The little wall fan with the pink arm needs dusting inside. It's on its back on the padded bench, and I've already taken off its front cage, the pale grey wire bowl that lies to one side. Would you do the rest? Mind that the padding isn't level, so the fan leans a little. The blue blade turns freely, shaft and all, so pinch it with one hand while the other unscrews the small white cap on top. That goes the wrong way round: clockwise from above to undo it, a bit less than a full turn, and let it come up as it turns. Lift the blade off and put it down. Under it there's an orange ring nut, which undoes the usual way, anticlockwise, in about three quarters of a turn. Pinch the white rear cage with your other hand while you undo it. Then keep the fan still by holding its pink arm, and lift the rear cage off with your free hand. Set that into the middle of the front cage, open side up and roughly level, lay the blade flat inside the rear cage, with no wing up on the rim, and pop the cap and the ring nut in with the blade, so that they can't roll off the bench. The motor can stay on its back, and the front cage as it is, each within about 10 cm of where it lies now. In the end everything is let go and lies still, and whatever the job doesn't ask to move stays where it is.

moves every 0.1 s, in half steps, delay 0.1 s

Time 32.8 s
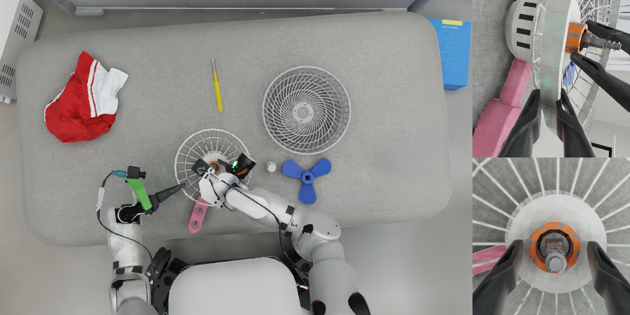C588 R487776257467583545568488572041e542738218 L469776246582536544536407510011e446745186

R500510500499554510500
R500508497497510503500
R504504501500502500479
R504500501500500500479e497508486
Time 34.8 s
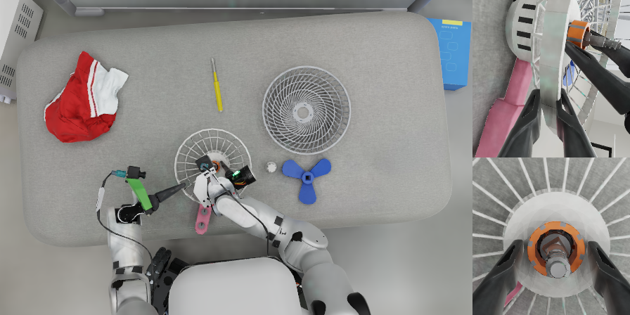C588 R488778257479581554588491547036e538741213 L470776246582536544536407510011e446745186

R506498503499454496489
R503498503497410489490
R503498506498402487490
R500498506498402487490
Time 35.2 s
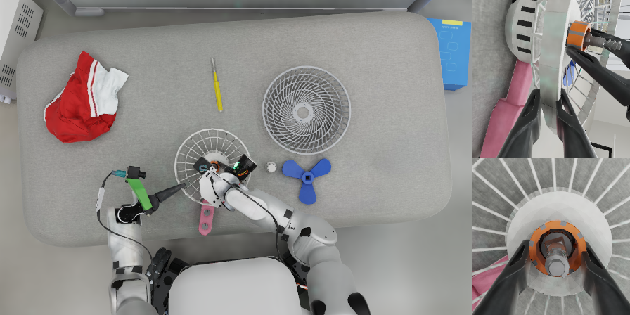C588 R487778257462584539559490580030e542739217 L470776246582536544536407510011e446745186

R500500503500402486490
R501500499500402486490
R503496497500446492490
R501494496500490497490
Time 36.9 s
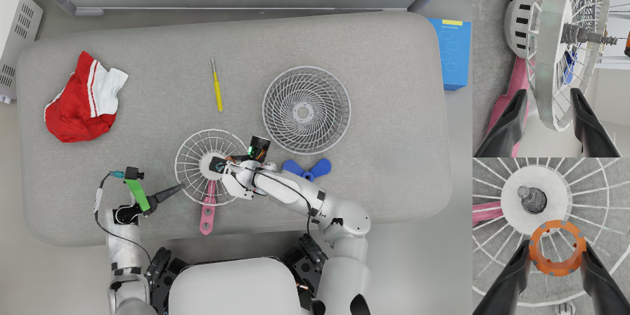C588 R499764259454585527537491593030e557731224 L468775245582536544535407509028e445745184

R578510522499574510490 L481494459512498525500
R558530520497558509490 L504504441521496548513
R540550516497542506490 L524514426530496564513
R526568514499530504490 L534522424530498564506
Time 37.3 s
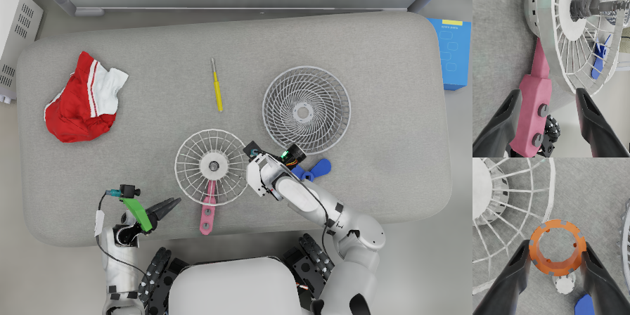C588 R514768264467583546577496564030e564734217 L466775236569551552561420498038e444744171

R516578512500520503490 L538524431528498560500
R510574510499514501490 L541530443529498559500
R506566506499510501490 L543536450528498557500
R501550501 L544536454527496556500
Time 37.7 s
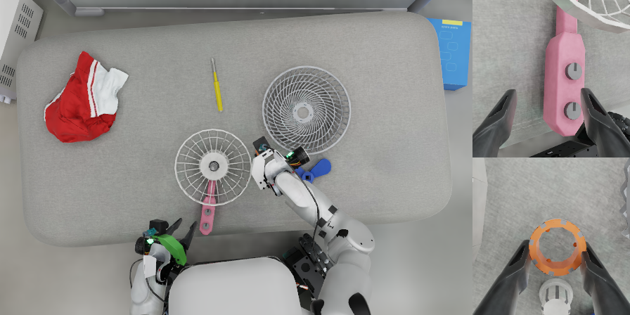C588 R518783267472582550586497552030e560738214 L474781223539563567591461484041e451740154

R499538499 L546538455527496556500
R499520499500500500514 L529522473513500529500
R497504500500500500513 L510506490
R497500500500500500508
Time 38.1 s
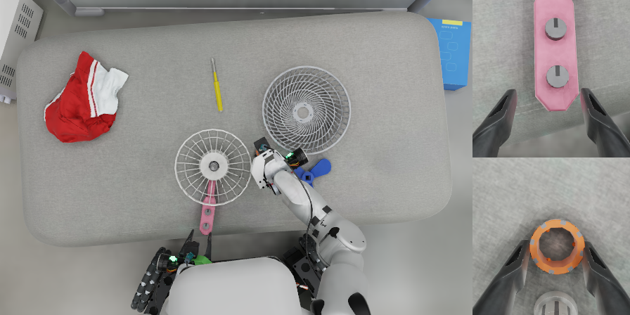C588 R518790267473582551586498550036e556740214 L481786216519562576598492482041e459739149

hold
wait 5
R500476497 L507510513500496500500
R501452496 L513518524501492499500
R504436493504502501484 L515518531
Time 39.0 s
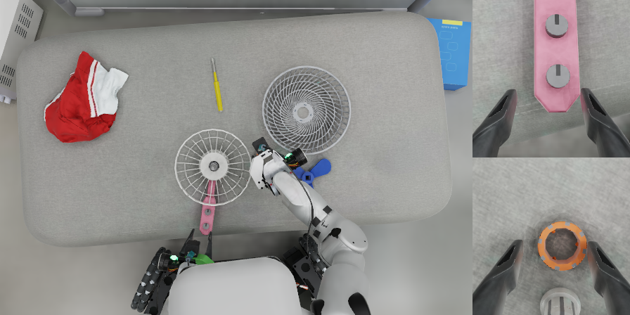C588 R517786267473582550586498550041e558739214 L481788217517562576598492484041e460740151

R501426490510504501484 L512518528
R490426493513504501491 L509516528
R480428495514504503500 L508516530e494516535
R456446499517504502500 L505508518500498500485e488512524
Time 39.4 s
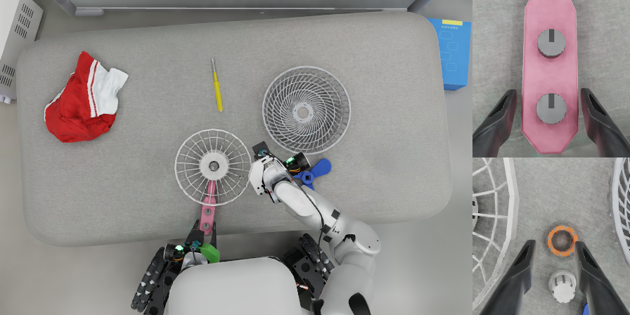C588 R516771265474578557588495547025e562738213 L483792223516562577599492486041e462743156

R436468506516504501500e446518504 L502502507501500501485
R456484502507500501500e456520494 L501500501501502501492
R489498497 L501498501500502500494
L483498506501516501494
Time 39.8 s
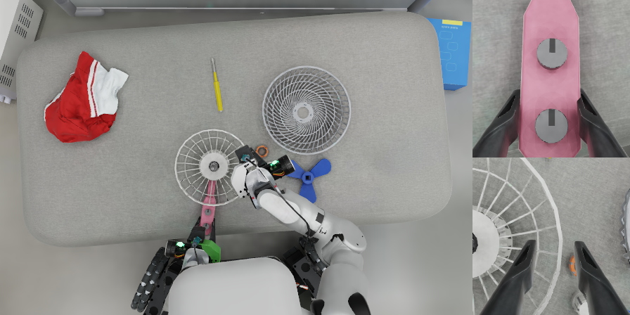C588 R507764265474573564589492545025e556740214 L484793224516562577599492486033e460744159

L466500509501530501494
L449498518502540507504
Re490512485 L438498524502546510500
Re487514482 L433498532503550508500
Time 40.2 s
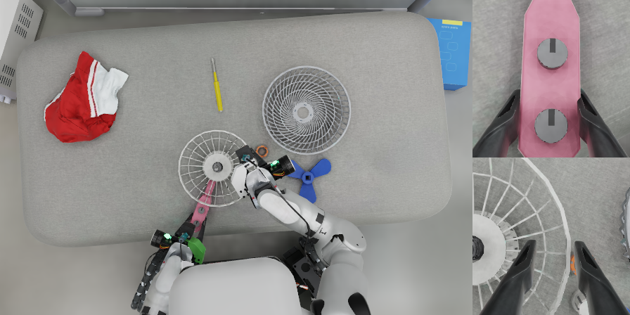C588 R507765265474573564589491545025e556740214 L477793226535562571592493461033e450744162

L433498538504552510500
L437498545503548511490
L446496548502548510490
R500500500 L500500500500500500490
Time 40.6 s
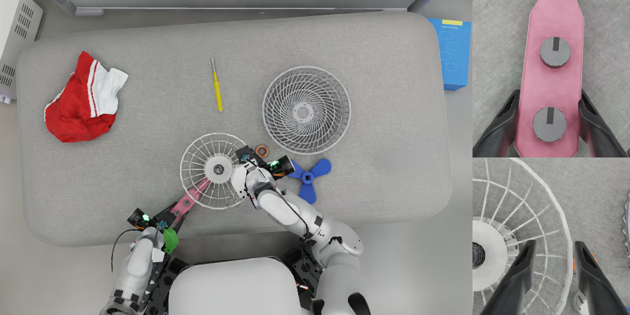C588 R507765265474573564589492545025e555741212 L468792231551562560577498436033e439742170

R500500500 L500500500500500500490
L493496510501506501504
L499498504
L500498503501500499490
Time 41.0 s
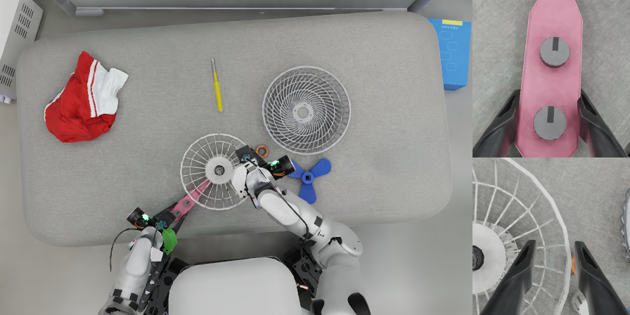C588 R507765265474573564589492545025e554741212 L468792231553562558576497435033e439742171

hold
L501498501500500500504
hold
L500498500501500501490
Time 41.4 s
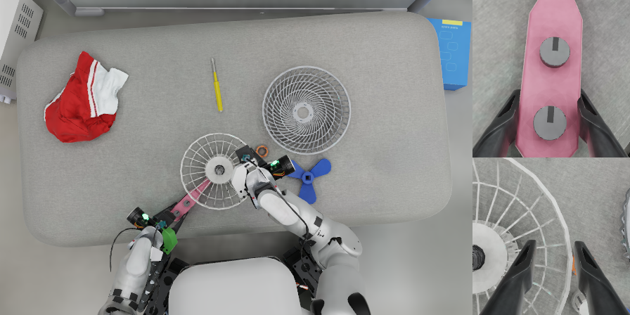C588 R507765265474573564589492545025e554741212 L468792231553562558576497435033e439742171

L499500501
L500500500500500500504
hold
L500500500500500500490
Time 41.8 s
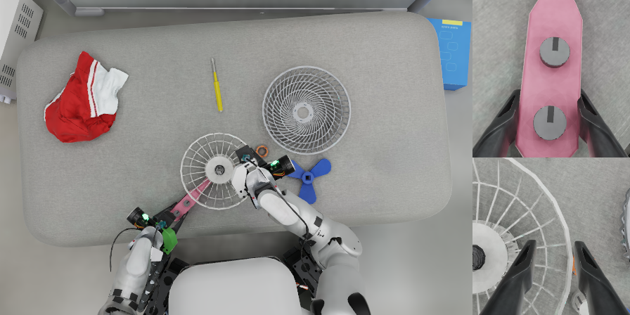C588 R507765265474573564589492545025e554742211 L468792231553562559576497435033e439742171

R513512493500508503500
R527526487500514503500 L500500500500500500504
R527530487499514501500
R521530490499512501500 L500500500500500500490
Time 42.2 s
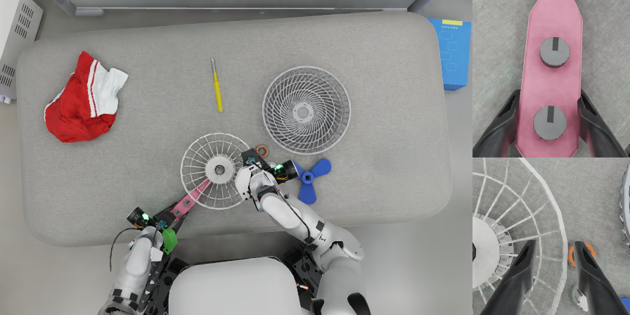C588 R510768264477572565592493539025e555743208 L468792231553562559576497435033e439742171

R513530496499506501500e488514472
R504528501e481512476 L500500500500500500504
R500516500499502501476
R500504500500500500476 L500500500500500500490
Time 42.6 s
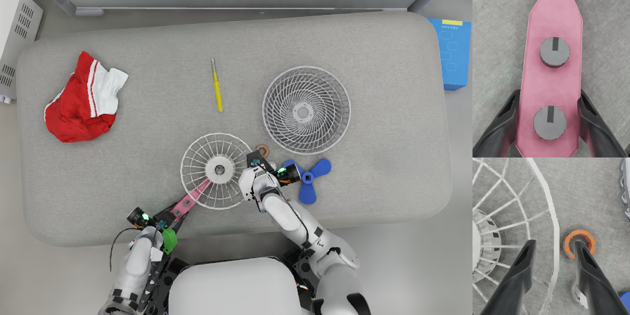C588 R512774263479573565593494536018e554745204 L468792231553562559576497435033e439742171

R500500500500500500490
L500500500500500500504
hold
L500500500500500500490
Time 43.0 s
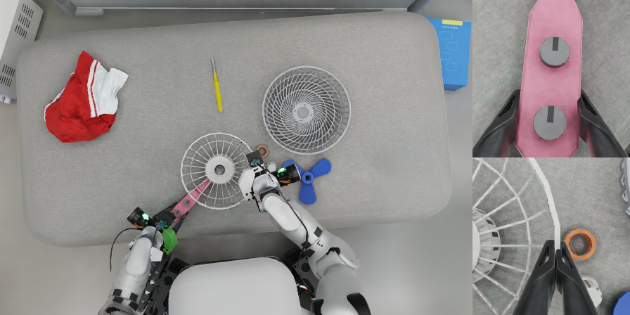C588 R512774263479573565593494536003e554745204 L468792231553562559576497435033e439742171

R500486500
R500472497 L500500500500500500504
R500450497
R501436496 L500500500500500500490
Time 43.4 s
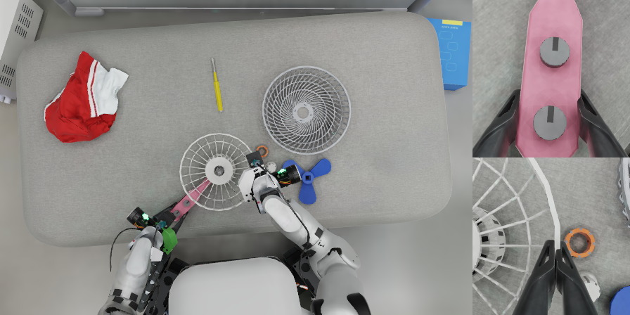C588 R512770262479573565593495536003e554745204 L468792231553562559576497435033e439742171

R500432497e496500504
R500432497e487500504 L500500500500500500504
R526462508500510503498
R557490524500520503498 L500500500500500500490
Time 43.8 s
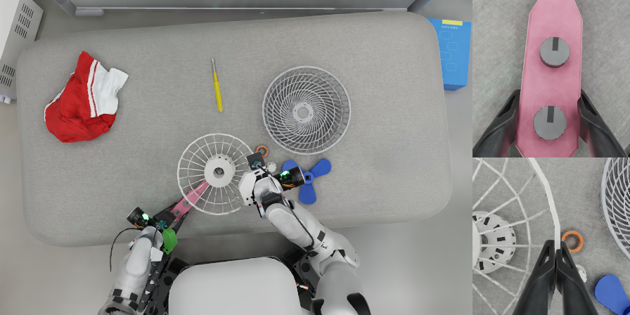C588 R513757261480573565594495534003e554744206 L468792231553562559576497435033e439742171

R580510532497526500498 L500500500500500500514
R588520538496528501498 L500500500500500500510
R590522539496528501498 L497496497500500500507
R591522538496528501498 L494494494
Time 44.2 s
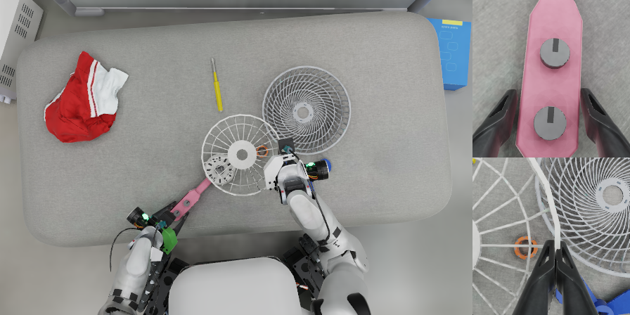C588 R530759269491574566599497516003e559743206 L468792231553561559576498435041e438742170

R591522538496530501498e504496504 L484484482
R590522536496530499498e499496510 L475474474500498500500
R586520538496528501498 L468474475500490500500
R587518539497528503498 L467474479499482501500
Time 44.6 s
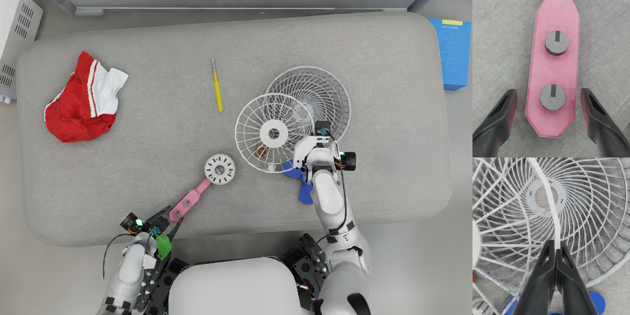C588 R549764277505577564600498494003e561742207 L464787228552561561577498436041e436739166

R590518539496530501498 L464474482499474501500
R590518539496530501498 L462474485499468499500
R551506524500516500498 L460474487499466499500
R511498508 L460476487497466500500e494476469
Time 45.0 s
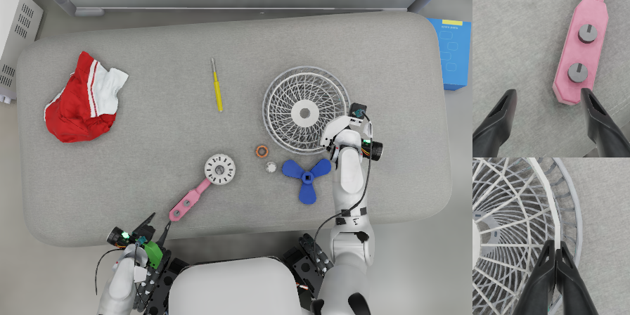C588 R567769284517579559597499474003e561738213 L456781225538560570589498454041e434735159

L479488491497482500500e493484485
L496498496
hold
hold
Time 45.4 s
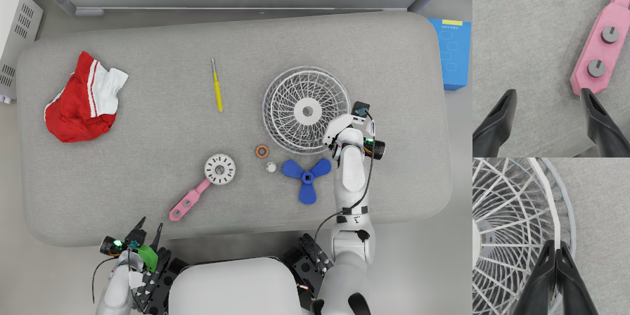C588 R567769285518579559596499473003e561737214 L452778224529561574593498465041e433732155

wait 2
R501516504499500501498
R503532506496498501498
R499534504
R500532503
R499530501
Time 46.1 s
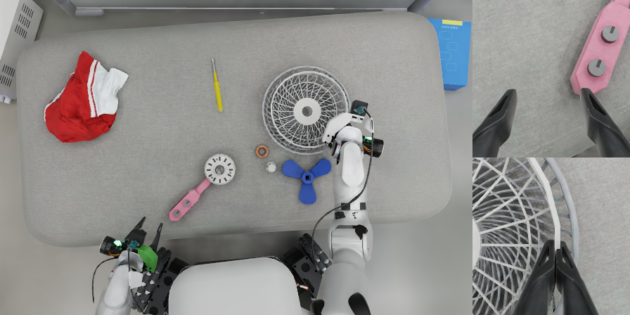C588 R568774286517580558597498474003e560737216 L452779224529561573593498465041e433732155

R497528500
R494516500499500501514
R493504502499500501508
R496500501
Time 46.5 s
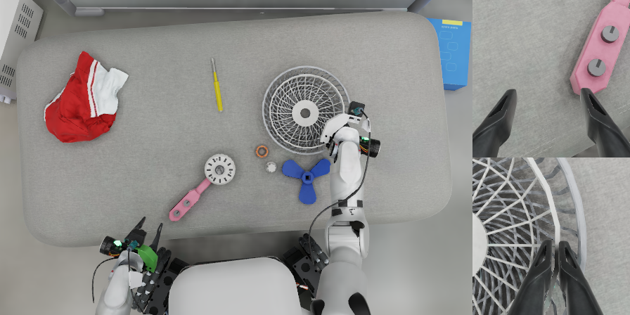C588 R568779286516580558597499474009e558736218 L452779224530561573593497464041e433732155

R497502500
hold
hold
hold
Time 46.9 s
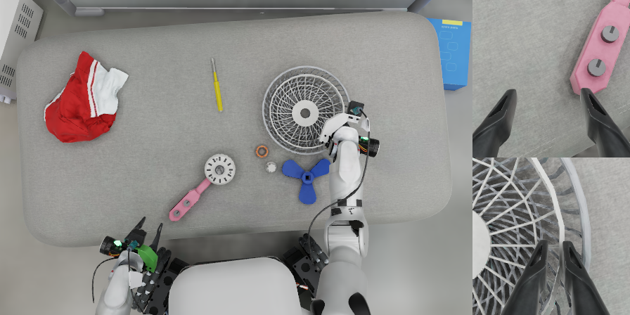C588 R567779286516580558597499474011e558737217 L452779224530561573593497464041e433732155

hold
R497478494503498500500
R497454489503494500500
R486472448510468498531
R467496413518444498531
R464510393517438497518
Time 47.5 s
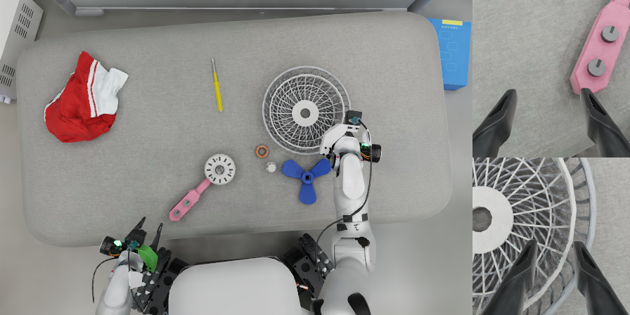C588 R563773279505576565600501492031e563740207 L452779224530561573593497464041e433732155

R464508393518438498500
R465518400516442498500
R467528407514444497500
R467540416514448497500
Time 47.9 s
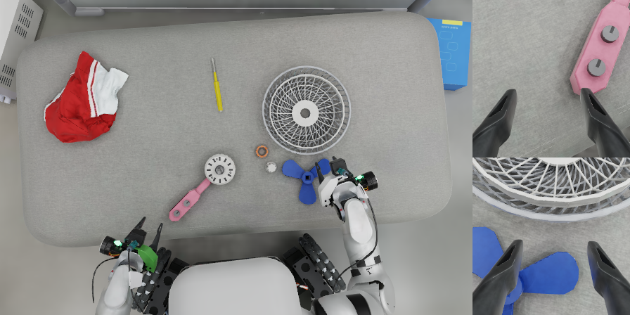C588 R554775258473565571593497538041e572740186 L452779224530561573593497464041e433732155

R470550421513454498500
R486532454504476499500
R500510486
hold
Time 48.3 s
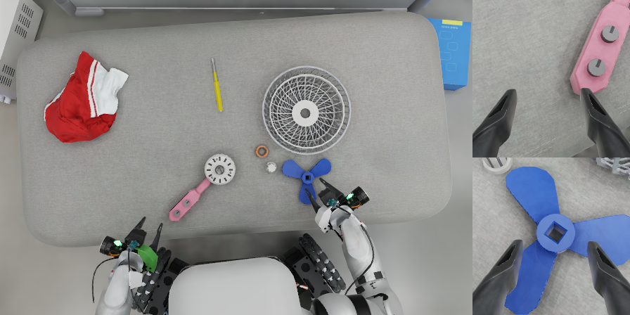C588 R549782246456561566580493560041e574738179 L452779224530561573593497464041e433732155

hold
R499514507499500499500
R496528513496500499500
R492528514
R492524514
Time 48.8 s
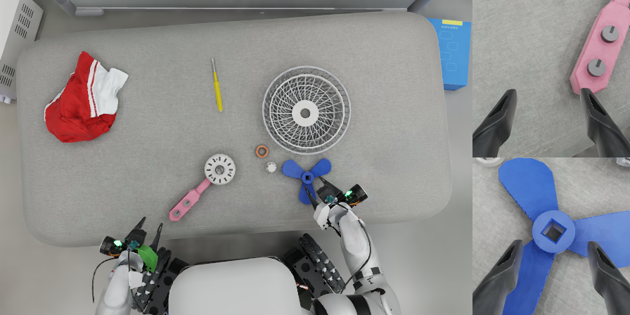C588 R549786247457562565580493560041e573739182 L452779224530561573593497464041e433732155

R492522511499498499500
R492520511
R493510507499500501478
R496502501500500503478
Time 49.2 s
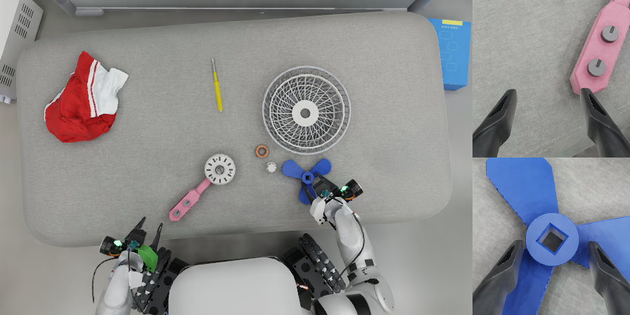C588 R548790250457563564580493560036e571741185 L452779224530561573593497464041e433732155

R499500501501500501489
R499500501500500500490
R497500500500500500490
hold
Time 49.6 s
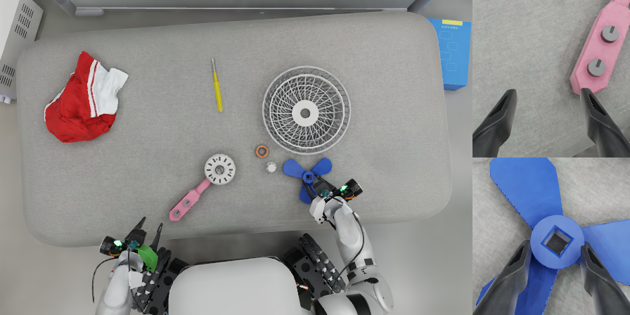C588 R548790250456563564580494560030e570741185 L452779224530561573593497464041e433732155

hold
R500470503500502500490
R501440504497506500490
R506432506499506499490
R504432504500506500490
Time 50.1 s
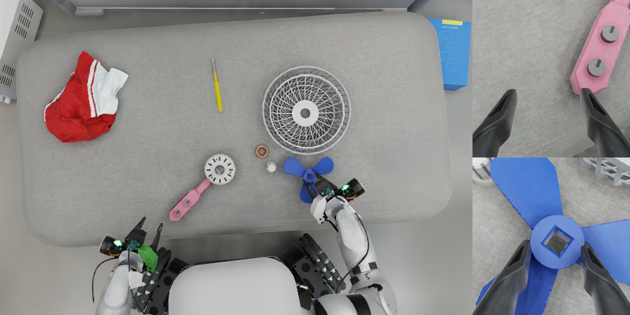C588 R547782251458563565581495558030e572740183 L452779224530561573593497464041e433732155

R505444518499510499490
R503456531496514499490
R498472557496522499490
R495490578494528500490
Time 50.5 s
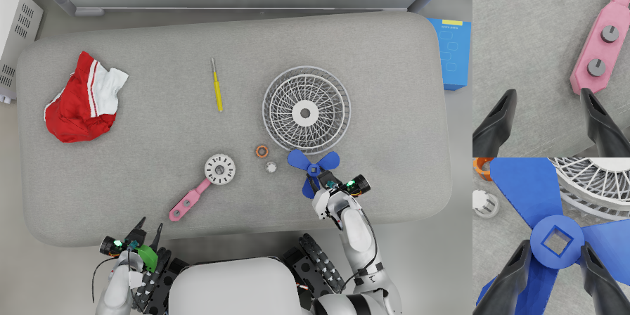C588 R548772256465566567587496550030e573739185 L452779224530561573593497464041e433732155

R493496585493528502490
R495496584494530500490
R495496584494530500490
R492496584493530502490
